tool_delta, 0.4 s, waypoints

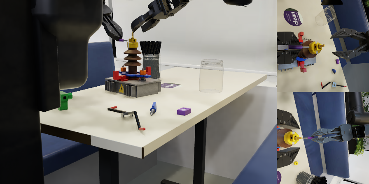R 1 22 1370, -58 50 64, 75 0 67, 51. L -87 59 1463, 57 70 -44, -73 18 -66, 10. Camera 297, 0 21 98, 100 0 0

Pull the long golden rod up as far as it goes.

R500500503500501500491 L508500504499500501490
